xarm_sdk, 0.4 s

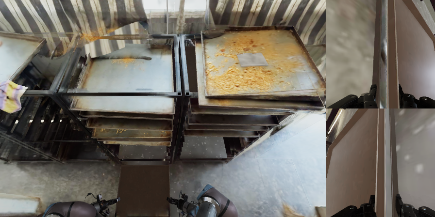R 360 -172 36, 34 70 -63, 0 -67 -74, 36. L 359 274 37, 34 -70 -63, -1 -67 74, 36. Camera 266 -125 1674, 53 0 -85, 0 -100 -1
right.set_servo_cartesian([360.3, -172.3, 35.9, -130.6, -13.1, -14.9])
right.set_gripper_position(348)
left.set_servo_cartesian([359.4, 274.0, 36.7, 130.1, -13.3, 14.8])
left.set_gripper_position(345)

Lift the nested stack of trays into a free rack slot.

right.set_servo_cartesian([360.6, -171.3, 43.9, -129.8, -15.1, -15.2])
right.set_gripper_position(0)
left.set_servo_cartesian([359.6, 272.2, 45.6, 129.7, -15.1, 15.4])
left.set_gripper_position(0)
